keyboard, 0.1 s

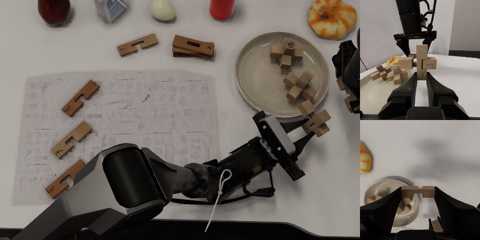R 347 763 366, 15 98 9, 24 5 -97, 69. L 256 779 290, 85 11 52, 51 10 -86, 19. Camera 859, 1 93 37, 100 -1 0

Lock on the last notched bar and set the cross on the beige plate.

R> a7 r8 q4 x13 L> x13
